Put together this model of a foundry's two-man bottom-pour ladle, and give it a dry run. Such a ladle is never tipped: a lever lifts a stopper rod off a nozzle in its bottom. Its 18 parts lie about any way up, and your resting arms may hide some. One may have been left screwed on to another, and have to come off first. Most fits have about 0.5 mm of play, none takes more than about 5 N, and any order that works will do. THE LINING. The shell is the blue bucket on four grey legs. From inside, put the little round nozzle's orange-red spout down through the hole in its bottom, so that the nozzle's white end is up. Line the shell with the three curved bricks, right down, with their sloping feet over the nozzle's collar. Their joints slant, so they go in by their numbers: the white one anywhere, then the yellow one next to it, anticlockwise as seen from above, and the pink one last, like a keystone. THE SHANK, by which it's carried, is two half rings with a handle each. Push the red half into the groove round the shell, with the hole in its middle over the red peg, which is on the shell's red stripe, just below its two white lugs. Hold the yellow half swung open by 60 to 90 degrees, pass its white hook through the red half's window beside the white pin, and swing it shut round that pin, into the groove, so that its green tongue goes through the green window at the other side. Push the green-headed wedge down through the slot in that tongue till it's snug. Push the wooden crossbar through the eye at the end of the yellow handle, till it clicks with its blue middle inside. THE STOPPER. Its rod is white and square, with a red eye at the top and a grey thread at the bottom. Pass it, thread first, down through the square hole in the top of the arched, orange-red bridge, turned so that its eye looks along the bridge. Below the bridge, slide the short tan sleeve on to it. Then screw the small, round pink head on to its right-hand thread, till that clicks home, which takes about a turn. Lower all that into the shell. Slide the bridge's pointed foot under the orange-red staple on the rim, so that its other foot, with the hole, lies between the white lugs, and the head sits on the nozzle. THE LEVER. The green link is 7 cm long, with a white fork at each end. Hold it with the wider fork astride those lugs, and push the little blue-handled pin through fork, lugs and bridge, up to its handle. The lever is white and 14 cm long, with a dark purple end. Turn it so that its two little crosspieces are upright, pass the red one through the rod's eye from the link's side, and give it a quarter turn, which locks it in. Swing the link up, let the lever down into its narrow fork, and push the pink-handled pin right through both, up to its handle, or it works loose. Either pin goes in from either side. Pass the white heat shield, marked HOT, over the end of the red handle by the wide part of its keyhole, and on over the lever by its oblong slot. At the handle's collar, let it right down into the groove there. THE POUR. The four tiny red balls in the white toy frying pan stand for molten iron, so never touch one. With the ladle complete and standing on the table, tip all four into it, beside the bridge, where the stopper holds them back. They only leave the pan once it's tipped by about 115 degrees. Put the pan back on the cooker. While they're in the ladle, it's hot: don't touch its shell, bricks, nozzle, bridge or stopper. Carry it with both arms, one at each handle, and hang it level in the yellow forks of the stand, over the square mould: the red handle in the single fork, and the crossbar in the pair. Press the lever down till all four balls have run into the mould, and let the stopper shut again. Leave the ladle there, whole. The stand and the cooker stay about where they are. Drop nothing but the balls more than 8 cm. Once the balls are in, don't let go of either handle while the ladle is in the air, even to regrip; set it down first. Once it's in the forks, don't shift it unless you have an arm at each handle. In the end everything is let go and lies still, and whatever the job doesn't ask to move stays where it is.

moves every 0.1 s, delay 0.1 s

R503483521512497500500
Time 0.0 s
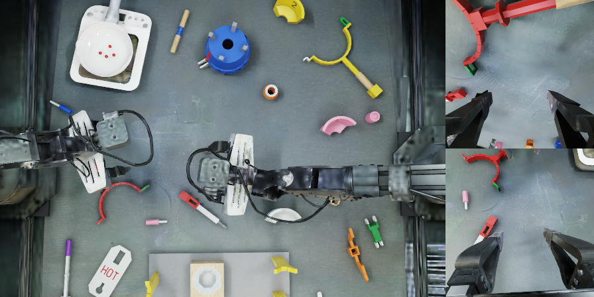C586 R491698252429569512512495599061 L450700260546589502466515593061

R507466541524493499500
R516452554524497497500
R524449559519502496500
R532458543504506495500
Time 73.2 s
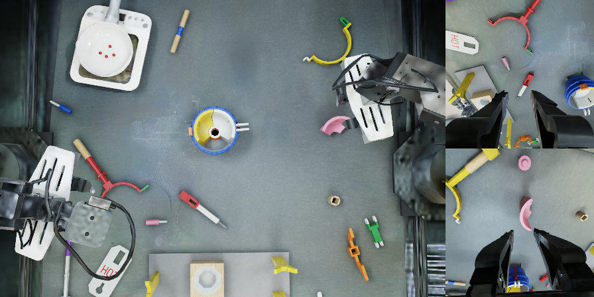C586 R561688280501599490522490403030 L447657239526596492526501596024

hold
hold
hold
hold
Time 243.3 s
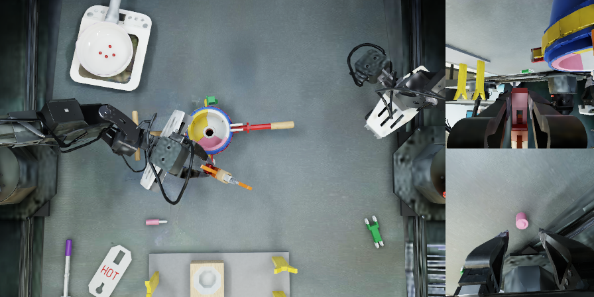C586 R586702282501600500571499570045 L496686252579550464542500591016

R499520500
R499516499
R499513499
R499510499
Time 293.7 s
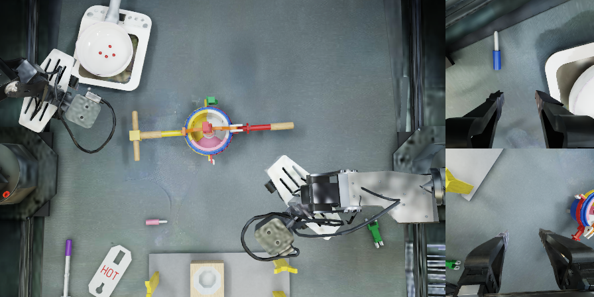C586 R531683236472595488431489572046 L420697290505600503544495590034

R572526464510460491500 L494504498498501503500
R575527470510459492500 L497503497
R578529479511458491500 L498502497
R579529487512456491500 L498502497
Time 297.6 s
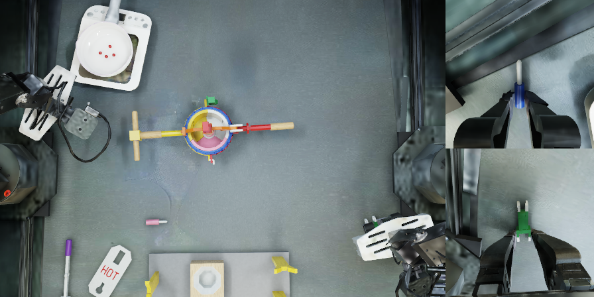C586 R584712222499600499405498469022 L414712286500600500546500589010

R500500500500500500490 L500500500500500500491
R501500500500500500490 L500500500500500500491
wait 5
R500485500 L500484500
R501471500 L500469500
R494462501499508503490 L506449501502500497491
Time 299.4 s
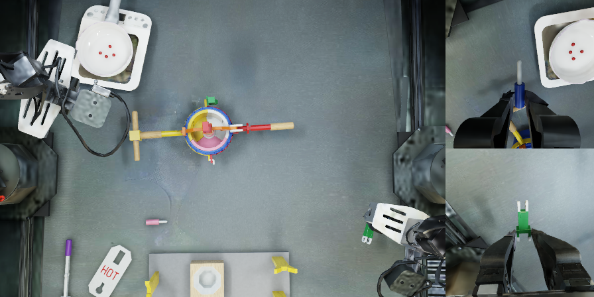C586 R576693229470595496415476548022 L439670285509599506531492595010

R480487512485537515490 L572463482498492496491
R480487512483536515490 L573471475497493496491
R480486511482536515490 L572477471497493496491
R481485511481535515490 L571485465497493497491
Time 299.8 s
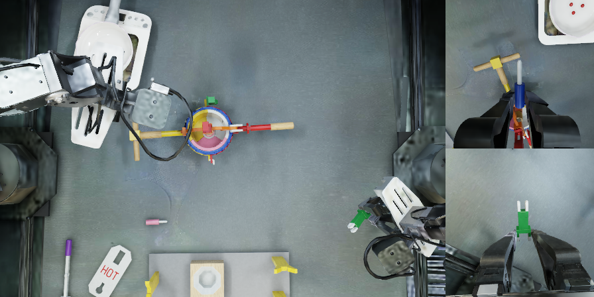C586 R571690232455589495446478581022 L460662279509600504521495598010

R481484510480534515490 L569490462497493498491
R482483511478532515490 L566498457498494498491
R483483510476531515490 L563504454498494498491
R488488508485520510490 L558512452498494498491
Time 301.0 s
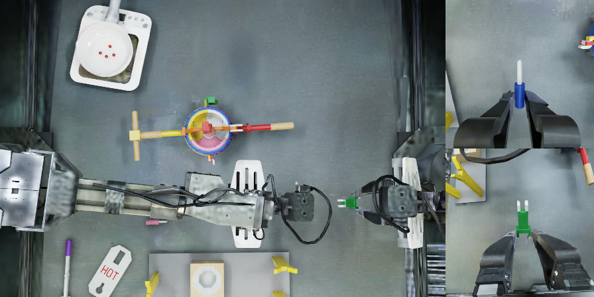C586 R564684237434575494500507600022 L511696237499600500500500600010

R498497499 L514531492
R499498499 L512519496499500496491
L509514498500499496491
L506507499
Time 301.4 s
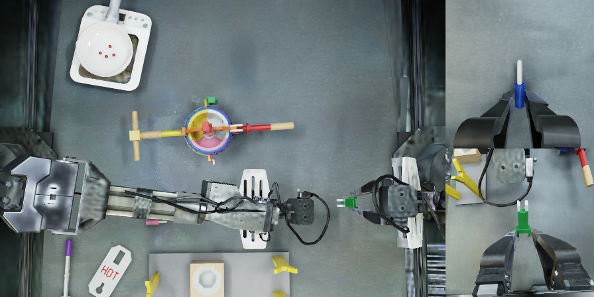C586 R564683237434575495500507600021 L514712234497600500499500600010

L505501499
L503499499
L503499499
L503499499
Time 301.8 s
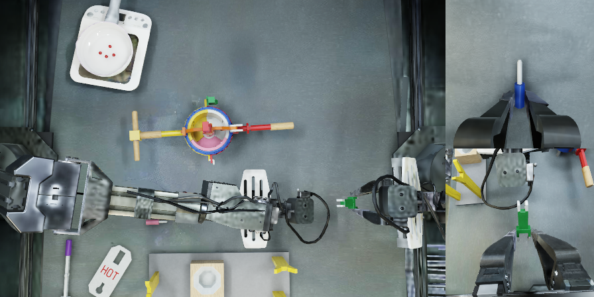C586 R564683237434575495500507600022 L514712234499600500498500600010

L503499499
L503499499
L503498499
L503498499
L503499499
L501494499500500499515
L499490500500500500515
L499490500500500500512
L501490500
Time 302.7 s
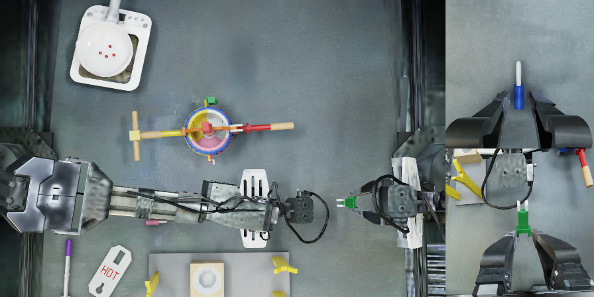C586 R564683237434575495500507600022 L514712234497600501498499600023

L503489499
L503490499
L503478499
L503467499
L507451498498500493508
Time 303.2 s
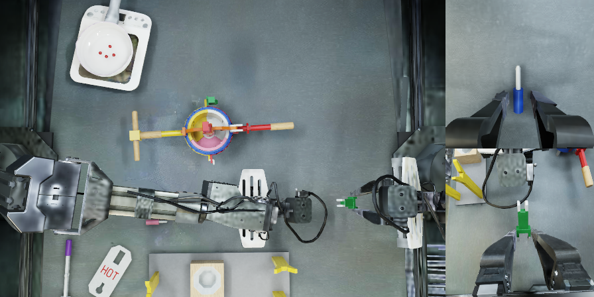C586 R564683237434575495500507600021 L512712235494600501498499600023

L512438496496501488508
R482496485494497503490 L518433496493502473505
R463492469487495505490 L521436497490502462500
R445487473488495510490 L515439502490501454500
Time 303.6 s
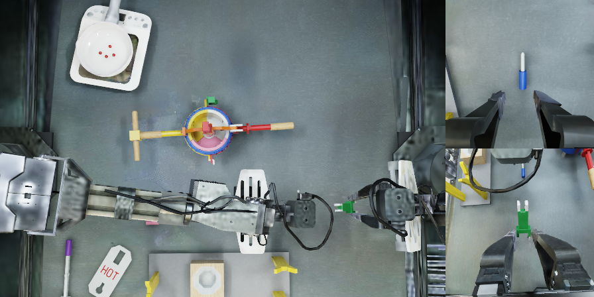C586 R559682231433573487495514599021 L516696232516599494501506600031

R437484483491497513490 L507443510492499453500
R433483497498498518490 L494443520495497452500
R431483506503498520490 L484443526498495452500
R432486515508497522490 L470444532502494453500
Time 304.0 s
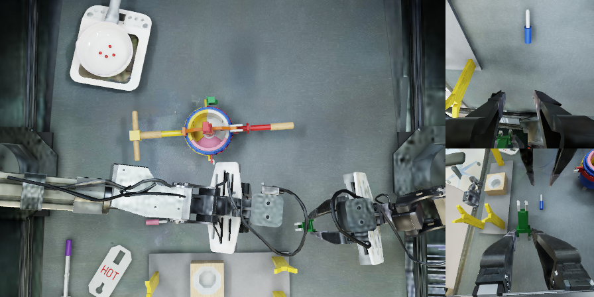C586 R536678226422560480487517598021 L514681235564576489504511599031

R433486521510497523490 L460447534505495454500
R437487532507504522490 L450452534507494458500
R441488540504509521490 L445457536506492461500
R449490551502515520490 L463472526502492475500
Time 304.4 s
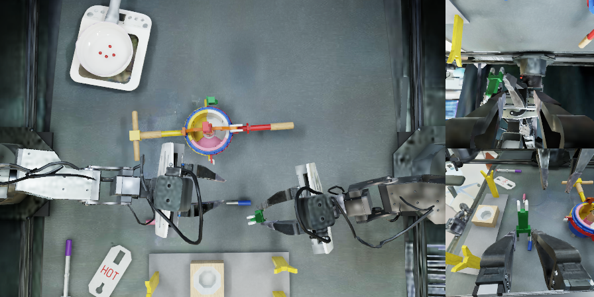C586 R513676234410541484484503599021 L497666245593536497503502600031

R455490559501519519490 L484485515501495488500
R474492543500514512490 L497494506501498496500
R489491523499508507490 L500496503
R498492509500503503490 L501496502
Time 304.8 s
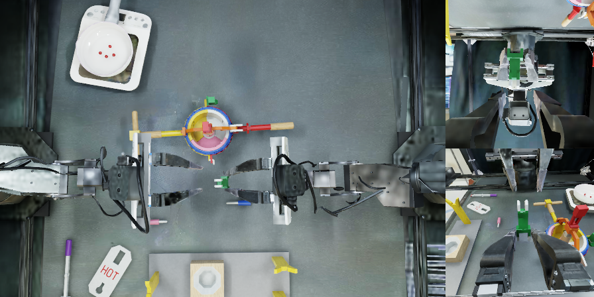C586 R502676247404528498499501600021 L493663248596527500499502600031

R500492505 L501496502
R501493504 L501498502
R502493504 L500498502
R502494503
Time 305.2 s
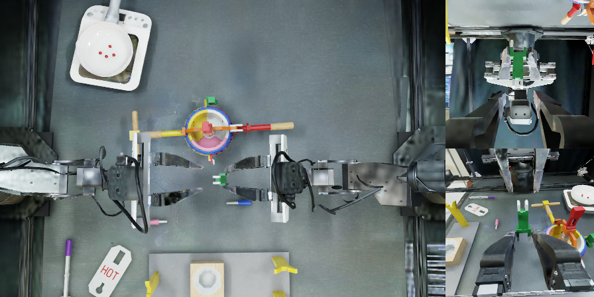C586 R501675248404527499499501600021 L493662248597526500499501600031

R502495503
R502497502
R501499502
R501501502
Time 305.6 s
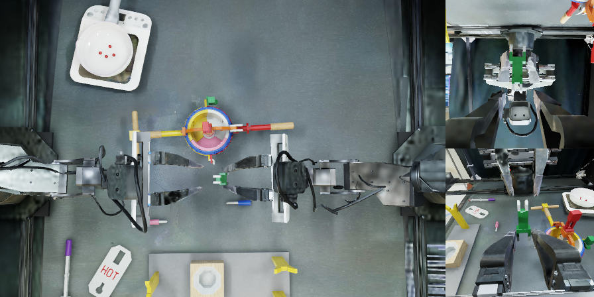C586 R501673248403526499499501600021 L493662248597526501499501600031

R501502501
R501502500
R501502499
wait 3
L504505499
L508509498500500501500
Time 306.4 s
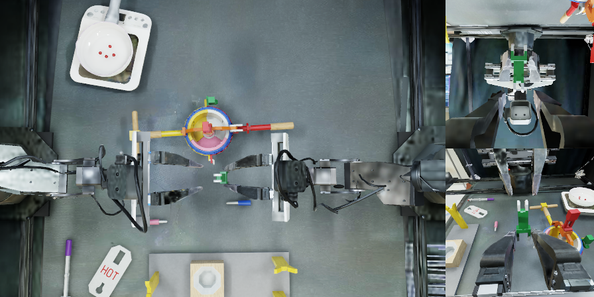C586 R502674248403526500500501600021 L493662249597525501499501600031

L512511497
L514508497
L516503497
L516499497
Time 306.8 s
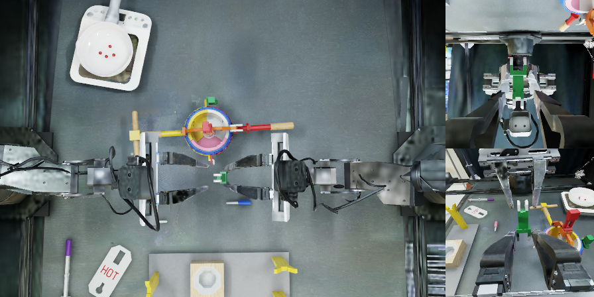C586 R502674248403526500500501600021 L496667249596528501499500600031

L515498498
L514497498
L513497498
L513497499
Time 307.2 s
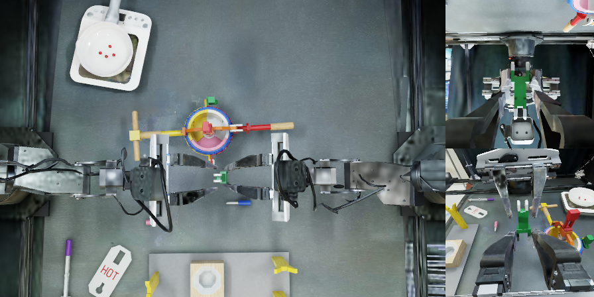C586 R502674248403526500500501600021 L500668248596528501499500600031

L510497499
L507495500
L505493500
L504494500
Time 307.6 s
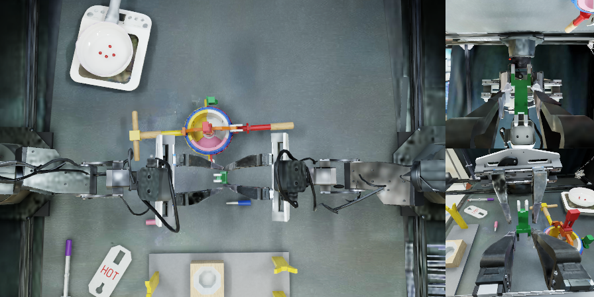C586 R502674248403526500500501600021 L502669248596528501499500600031

L504494500
L504494500
L503496500
hold
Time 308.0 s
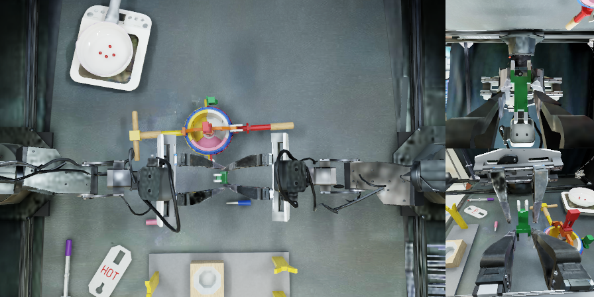C586 R502674248403526500500501600021 L503668248596527501499500600031

hold
hold
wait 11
L500499500500500500475
L500499500500500500475
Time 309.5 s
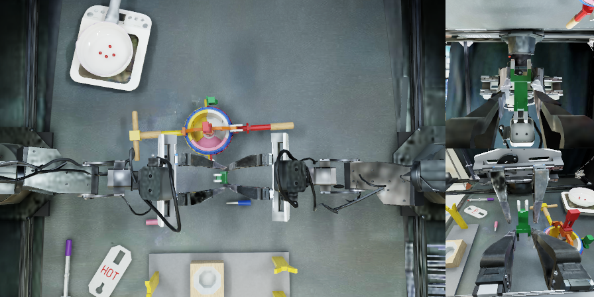C586 R502674248403526500500501600021 L503668248596527501499501600021

L500500499500500501485
L500500499500500500493
L500500499500500500493
L499500499500500500493
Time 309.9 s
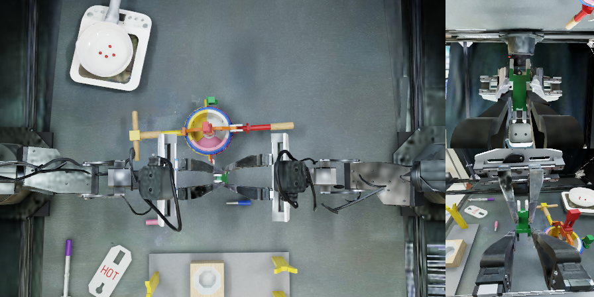C586 R502674248403526500500501600021 L503668248596527501499501600013

hold
hold
hold
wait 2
R500500500500500500514
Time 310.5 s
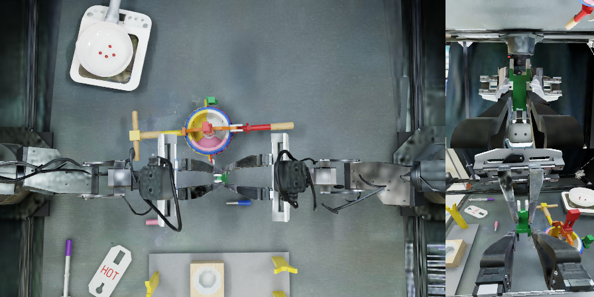C586 R502674248403526500500501600021 L503668248596527501498501600013

R500500500500500500509
R500500500500500500506
hold
hold
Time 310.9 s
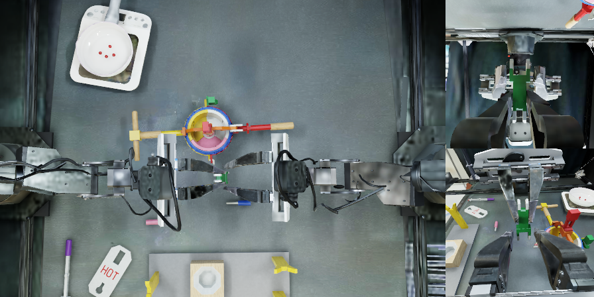C586 R502674248403526500500501600031 L503667248596527501498501600013

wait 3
R512497500
R524494500
R535507493499500496505
R539521487498500491505
R532546476498499484500 L515505509499499509490
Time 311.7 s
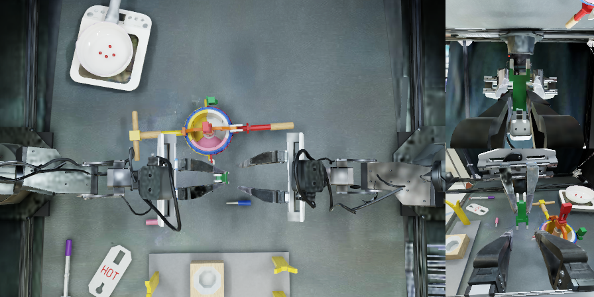C586 R511675247404529500501501600034 L503667248596527501498501600013

R522562469498499480500 L531510517498498518490
R517572466500499477500 L544510533497497530490
R517575466501499476500 L548508543497496537490
R512550479501500484500 L534503549494498541490
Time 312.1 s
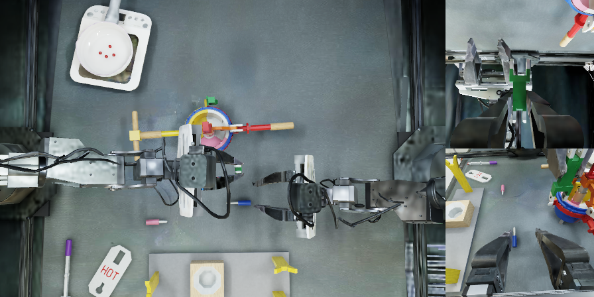C586 R518693238413549499499501600035 L513672254586551502497502600013

R505522490500500493500 L519497551491499542490
R499505498 L501494546488500538490
R499502500 L489494541487501535490
R498501500 L490502524491501521490
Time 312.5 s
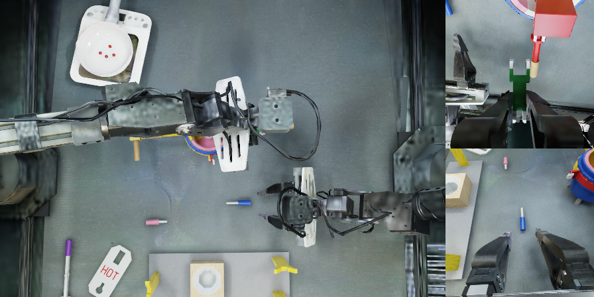C586 R521702234418557499499501600035 L518675271550586495493510599013

L495510511495501509490
L501505502
L503498499
L502494499
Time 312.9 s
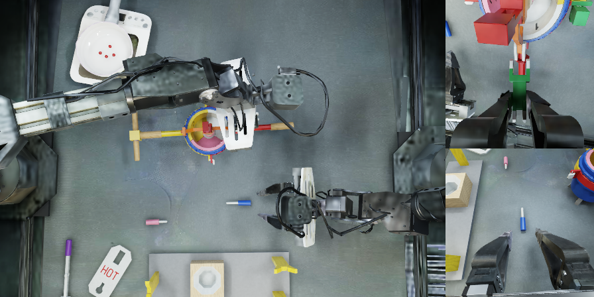C586 R520702234418557499499501600035 L515679276537592489492515599013

L502493499
L502493499
L502493500
L502493500
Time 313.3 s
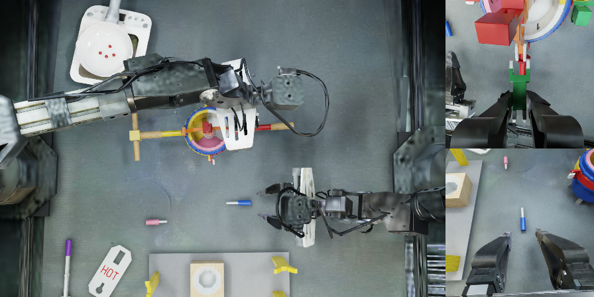C586 R520702234418557499499501600035 L515679275537592488492516598013

L501494500
L501494501
L501495501
L500496500
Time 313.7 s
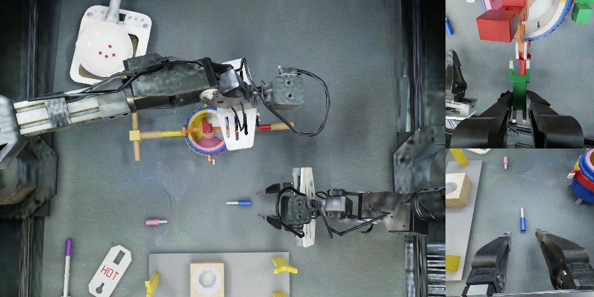C586 R520702234418557499499501600035 L516678275538592488492516598013

L500498500
hold
hold
hold
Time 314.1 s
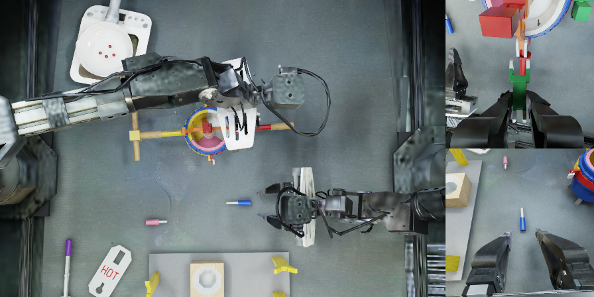C586 R520702234418557499499501600035 L516678275538592488492516598013

R497506500
R495511500
R492514501
R491512501
R490511501
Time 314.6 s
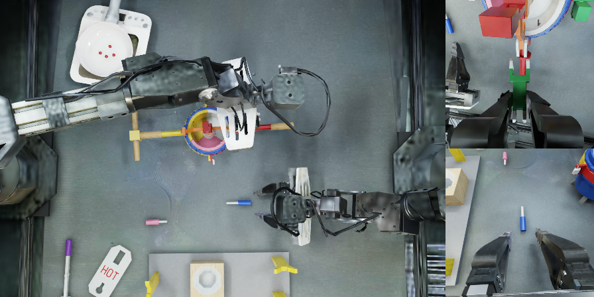C586 R518707234418558499499500600035 L516678275538592488492516598013

R489509500
R489506500
R490505500
R490505501
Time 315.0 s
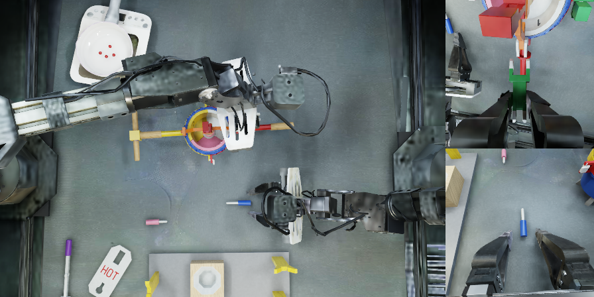C586 R515710234419558499499500600035 L516678275538592488492516598013

R491505500
R494502500
R497500500
hold
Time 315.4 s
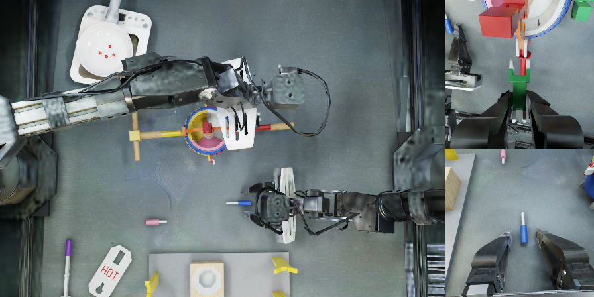C586 R512711234418558499499500600035 L516678275538592488492516598013

hold
hold
R501501500499501500466
R500499500500501500466
R500500500500501500479
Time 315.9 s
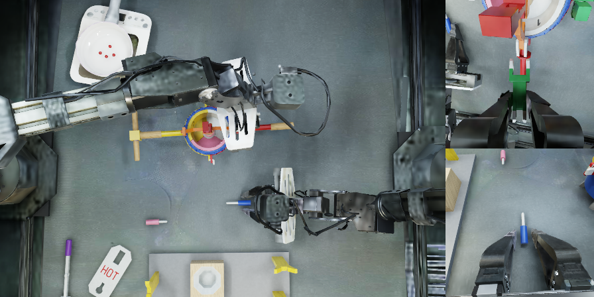C586 R512711234418557499500501600010 L516678275538592488492516598013

R501500500500500500492
R501500499500500500492
R501500499500500500492
hold
hold
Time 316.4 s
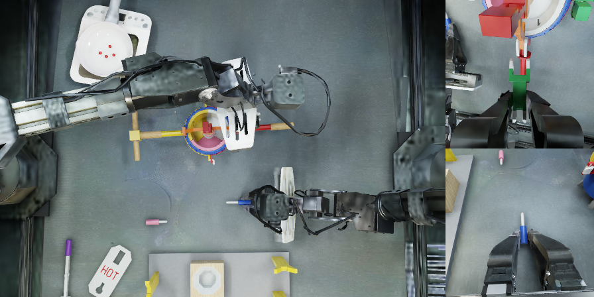C586 R512711234418557500500501600010 L516678275538592488492516598013

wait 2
R501485499
R500470499
R494459503492509505492
R487456506484520510492
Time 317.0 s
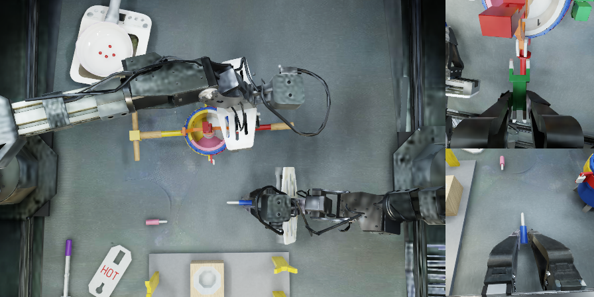C586 R512706235418557501502501600010 L516678275538592488492516598013

R482461511477528514492
R481467515475532516492
R484474521474534517492
R487478524475535518492
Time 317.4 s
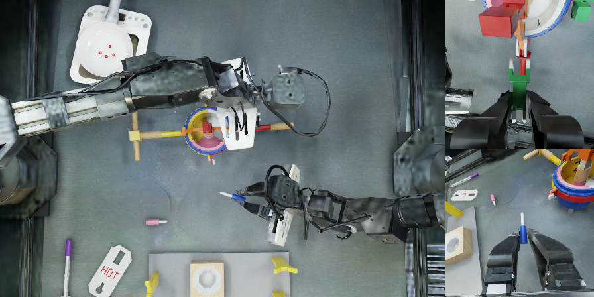C586 R507693240413545518536534587010 L516678275538592488492516598013

R493484526477535518492
R498488527479536518492
R504491528480536519492
R508494528481537519492
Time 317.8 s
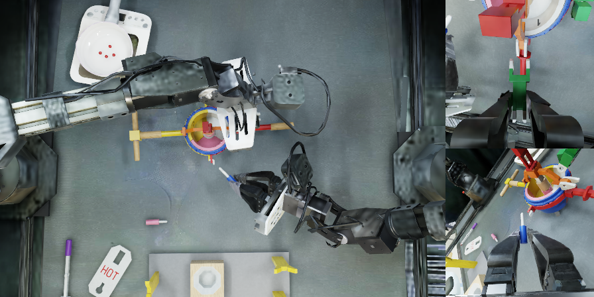C586 R506689248417537542555561556010 L516678275538592488492516598013

R514497527484537519492 L500502500
R518500525486537519491 L500504501
R514503518490531517491 L499508501
R507506512493526514491 L499513500
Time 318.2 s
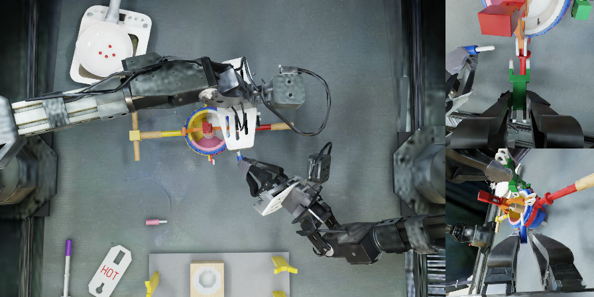C586 R512689258437530571553584511010 L516678275539591489492515598013

R495508504496514508491 L498511500
R486508498499506503491 L498508500
R487505497 L498506500
R492501499 L499506500
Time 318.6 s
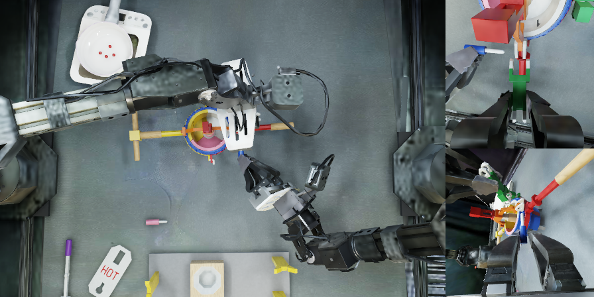C586 R510692259445529578548587502010 L516679275539591489492515598013

R496499500 L498506500
R497498501 L499505500
R498499500 L499503501
L499502501
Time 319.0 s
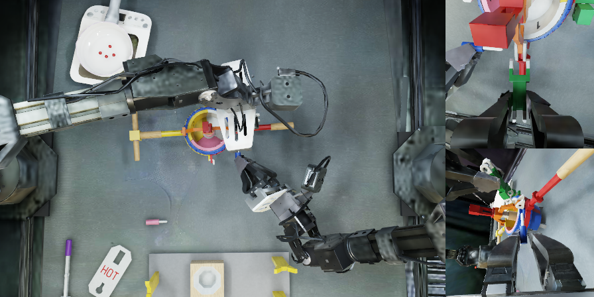C586 R509692259445529578548588502010 L516680275539592489492516598013

hold
hold
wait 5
L500500501494500500490
L499502502489499500490
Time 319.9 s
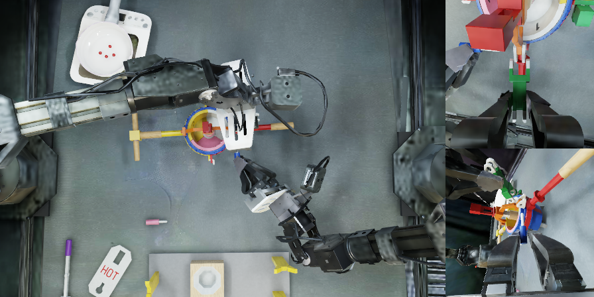C586 R509692258444529578548587503010 L515681275538592486493518598013

L499503505487499500490
L501502506487499499490
L502499503492499498490
L504496501497499498490
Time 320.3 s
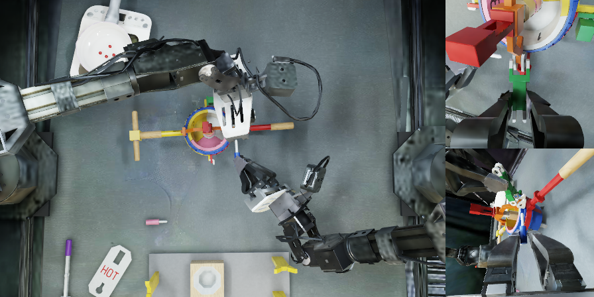C586 R509692258444529578548587502010 L514684277538589474491532594013

L504495498
L503496498
L503496498
L503496498
L503496498
L502497499
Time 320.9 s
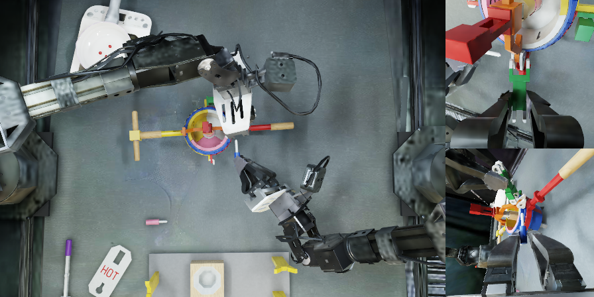C586 R509692259444529578548587502010 L514683277538589474491532594013

L501498499
L501498499
L501498499
hold
hold
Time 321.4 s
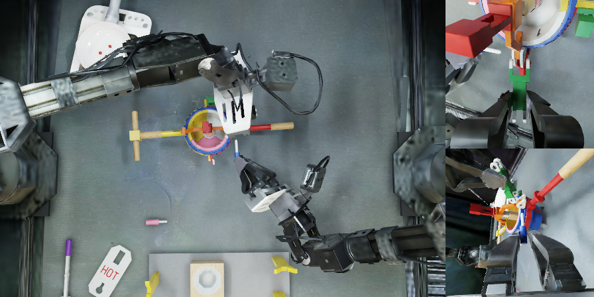C586 R509692259444529578548587502010 L515683277539588474491532594013

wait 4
L500502498
L500504497
L500503498
L499504498
L498504497
L498504496
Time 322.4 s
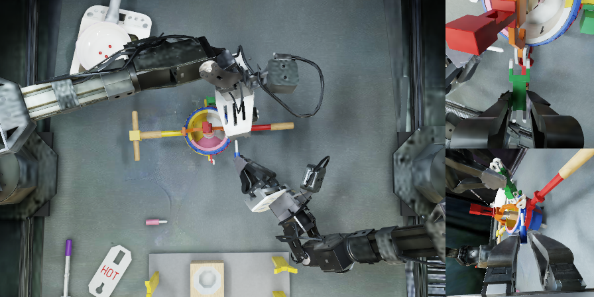C586 R509692259444529578548587502010 L516682276540588474492532594013

L497504496501500502490
L497504497504500502490
L497504497508500502490
L497504496512500501490
